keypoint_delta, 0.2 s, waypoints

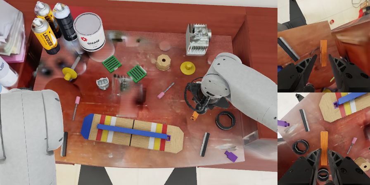R 223 869 302, 0 100 0, -86 0 51, 18. L -368 909 239, -19 98 10, -87 -22 44, 41. Camera 972, 0 93 38, 100 0 0

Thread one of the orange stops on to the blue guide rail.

R500500500485500509515500491 L500499501496500502503502498
